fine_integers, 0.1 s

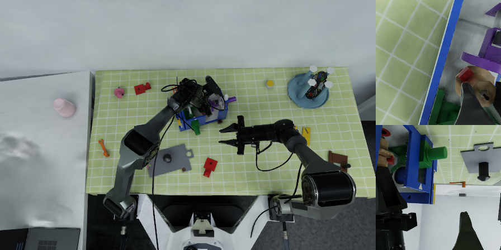R 243 -85 151, 8 87 -49, -100 6 -5, 33. L 401 -19 91, 14 -23 -96, -85 -52 0, 25. Camera -4 -1 999, 33 5 -94, 0 -100 -6
24344,-8485,15111,-15322,15825,8416,3268,40062,-1908,9108,26083,-14571,3551,2535

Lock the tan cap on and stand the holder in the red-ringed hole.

24337,-8486,15105,-15329,15812,8425,3307,40036,-1960,9084,26088,-14564,3523,1398
